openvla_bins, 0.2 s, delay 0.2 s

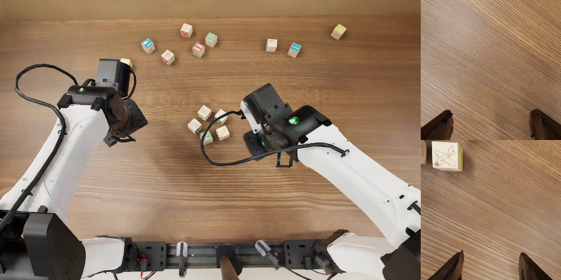R 124 3 702, -7 7 99, 88 -46 10, 42. L -217 -32 708, -13 12 98, 82 -55 17, 55. Camera 786, -1 -31 -95

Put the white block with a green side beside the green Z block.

128 129 127 128 128 127 120 128 128 128 128 128 128 158
